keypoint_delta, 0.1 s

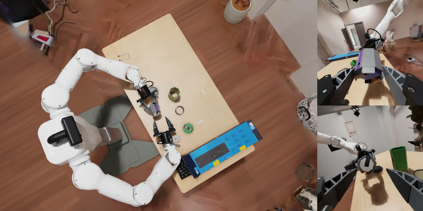R 10 1282 86, -30 6 95, 92 29 27, 77. L -31 1288 162, 50 18 -85, -86 21 -46, 60. Camera 1407, 0 99 14, 100 0 0

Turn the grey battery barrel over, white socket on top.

R481509500527469513516484498 L496513499525459505497477501
